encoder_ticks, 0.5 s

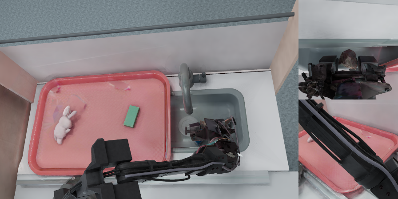R joints -73 36 10 57 59 -119, 219 -308 8, 68 20 -71, -18 98 10, 34. Camera 2 -301 711, 39 19 -90, 3 -98 -20
1218,2459,2166,2701,2722,691,34

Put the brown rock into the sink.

1327,2545,2106,2737,2577,673,0
